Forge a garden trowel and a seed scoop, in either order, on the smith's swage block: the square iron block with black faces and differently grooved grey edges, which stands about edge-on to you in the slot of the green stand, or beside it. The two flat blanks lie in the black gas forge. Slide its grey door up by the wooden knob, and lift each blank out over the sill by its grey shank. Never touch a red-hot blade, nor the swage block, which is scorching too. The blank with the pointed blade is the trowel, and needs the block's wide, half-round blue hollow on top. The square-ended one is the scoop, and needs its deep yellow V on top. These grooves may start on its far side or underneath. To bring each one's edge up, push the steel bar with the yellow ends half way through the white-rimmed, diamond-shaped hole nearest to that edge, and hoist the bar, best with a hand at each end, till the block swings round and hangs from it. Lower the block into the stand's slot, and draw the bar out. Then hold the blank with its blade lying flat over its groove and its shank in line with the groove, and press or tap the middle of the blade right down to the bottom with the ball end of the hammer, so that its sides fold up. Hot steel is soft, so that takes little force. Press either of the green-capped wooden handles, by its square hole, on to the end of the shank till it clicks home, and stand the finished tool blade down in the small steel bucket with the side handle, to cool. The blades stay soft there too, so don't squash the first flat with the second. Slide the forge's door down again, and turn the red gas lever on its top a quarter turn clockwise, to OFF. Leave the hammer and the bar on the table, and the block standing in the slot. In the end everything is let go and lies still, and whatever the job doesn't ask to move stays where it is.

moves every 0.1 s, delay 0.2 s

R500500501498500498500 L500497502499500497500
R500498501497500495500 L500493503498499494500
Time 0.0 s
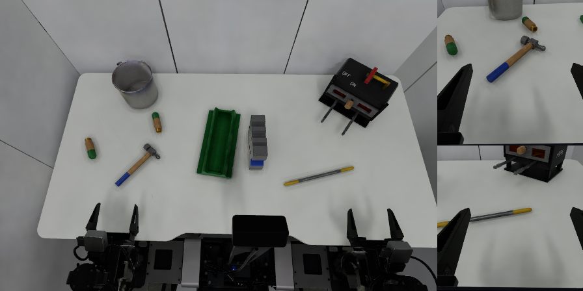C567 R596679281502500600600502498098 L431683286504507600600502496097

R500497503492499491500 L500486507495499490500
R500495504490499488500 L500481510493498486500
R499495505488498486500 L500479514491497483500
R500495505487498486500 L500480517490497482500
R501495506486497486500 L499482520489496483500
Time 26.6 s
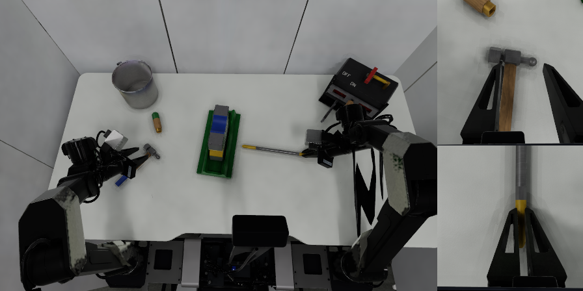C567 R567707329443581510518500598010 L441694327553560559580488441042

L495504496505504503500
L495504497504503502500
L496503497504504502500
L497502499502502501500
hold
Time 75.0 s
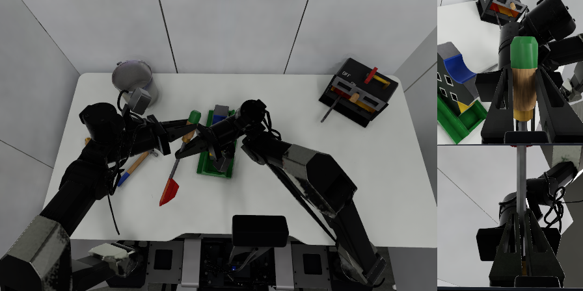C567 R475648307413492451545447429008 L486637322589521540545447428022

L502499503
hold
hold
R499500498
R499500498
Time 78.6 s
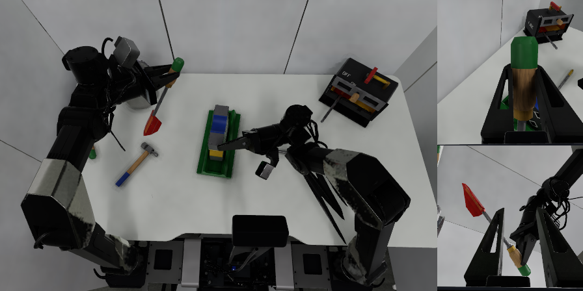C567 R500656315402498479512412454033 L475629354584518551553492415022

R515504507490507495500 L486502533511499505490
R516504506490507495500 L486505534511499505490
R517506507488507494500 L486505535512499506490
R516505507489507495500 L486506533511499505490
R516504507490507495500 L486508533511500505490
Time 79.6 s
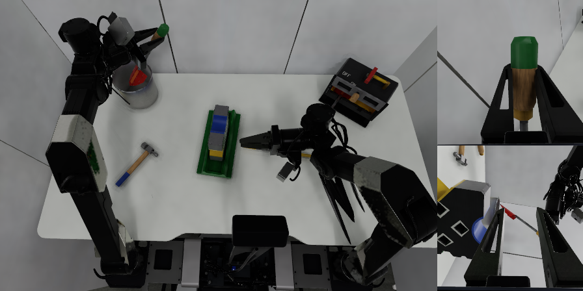C567 R514661320401511500489401491033 L464632384580509559552536423022

R524510509484511493500 L496504509504500502490
R523510508484511493500 L499501502
R523511508484511494500 L499498500
R523510508485511494500 L499497499
R523511508485511494500 L499497499
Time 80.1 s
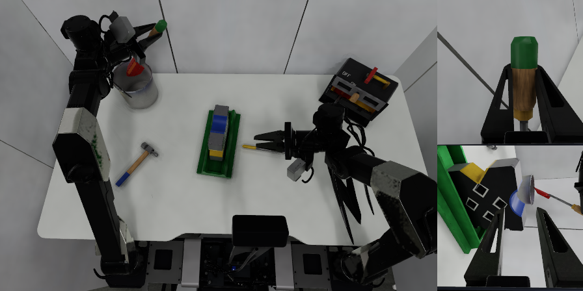C567 R525667324404524513479405523033 L462634390580508560551543426022

R523510507485511494500 L499497499
R523511507484511494500 L500497499
R523511507484511494500 L500498500
R522511507485511494500 L500498499
R522512507485512494500
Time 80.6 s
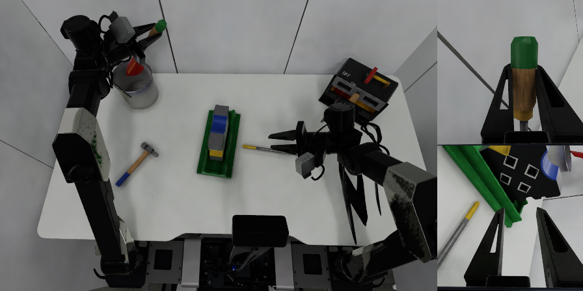C567 R536674327410539521477418553033 L461634390580507560551544426022

R522512506485512494500
R521513505484511494500
R521513505484511495500
R520515505484512495500
R520516505484512494500
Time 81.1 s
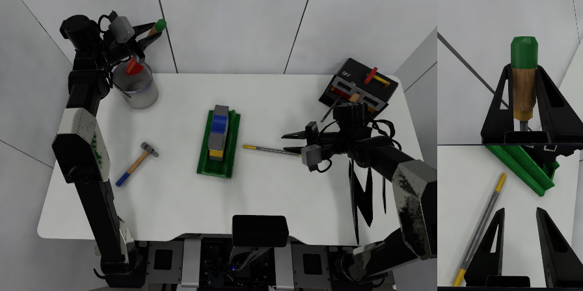C567 R546680328419554525482439577033 L461633390580507560551544426022

R519515504484511494500
R520515504484511494500
R519516503483511494500
R518515503483511495500
R516514502485511495500
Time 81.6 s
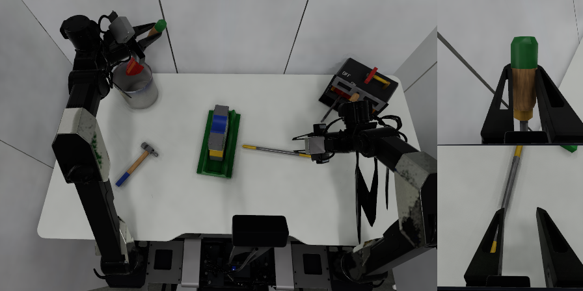C567 R555688329430568522495464593033 L461634390580507560551544426022

R515513502487510495500
R511510501490507496500
R509508502491505497500
R507507501492505498500
R507507502493505498500
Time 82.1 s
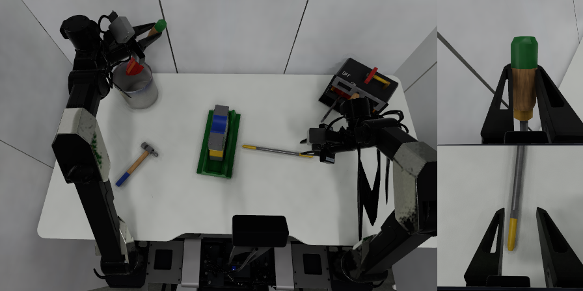C567 R562693329438577516508486599033 L461634390580507560551544426022

R507507501493504498500
R505505501495503498500
R505505501495504498500
R505505501495504498500
R504504501497502499500
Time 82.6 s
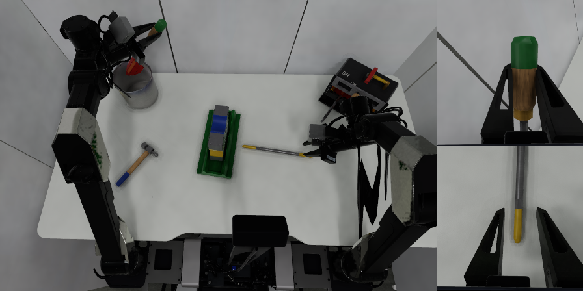C567 R565696329442580511515497599033 L461634390580507560551544426023

R503502501
hold
hold
hold
hold
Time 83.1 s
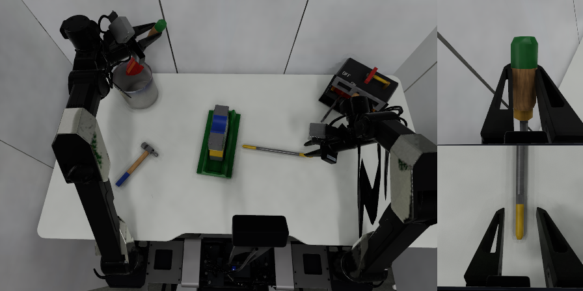C567 R566697329443581510517500598033 L461634390580507560551544426023

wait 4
R500505500 L500503500501499502490
R500511500 L499506500501498504490
R500519500 L498515499502497505490
R501525498498500499500 L497522498502496506490
R501524498 L496531498501497504490
R500520498 L496536499500498502490
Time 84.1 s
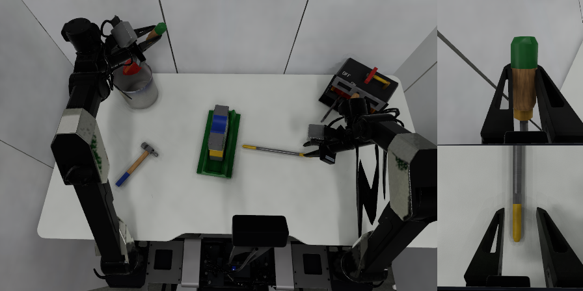C567 R566701330443581511518500598033 L461637390578510562550550430023

R500512498 L495539500
R500506498 L493540500
R500503499 L495526501
L496524501
R500502499 L497524501
